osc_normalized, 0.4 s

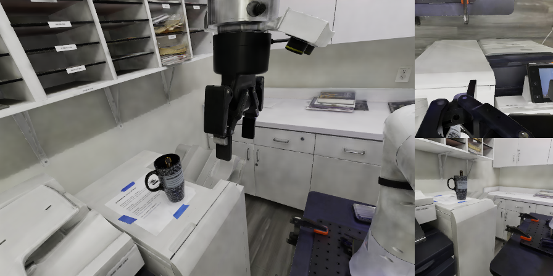R 277 140 342, 4 13 -99, 3 99 13, 87. Camera 158 400 510, 49 -74 -45, -86 -49 -13

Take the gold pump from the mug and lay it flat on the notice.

[0.227, -0.033, -0.061, -0.094, 0.092, 0.214, -1.00]
